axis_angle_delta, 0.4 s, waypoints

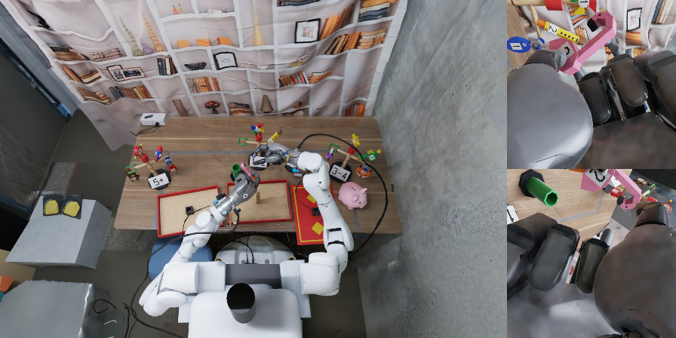R 504 -19 351, -28 84 -47, -90 -5 44, 39, tips -40 -140 234, -38 -188 234, -9 -140 134, 11 -142 126, 27 -153 114. L 467 3 290, 96 -7 -26, 13 -73 67, 12, tips -36 157 224, -36 177 225, -13 148 138, 9 151 137, 24 157 120. Camera -110 -33 1416, 47 2 -88, 0 -100 -2

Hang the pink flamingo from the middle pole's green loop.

right position: 0.7 -9.5 -1.6; rotation: -0.03 -0.97 -0.25 24.3; gripper: 4.2
left position: 10.5 2.7 -7.3; rotation: 0.79 -0.33 -0.52 19.3; gripper: 0.0; thumb: 0.0 0.0 0.0; index: 0.0 0.0 0.0
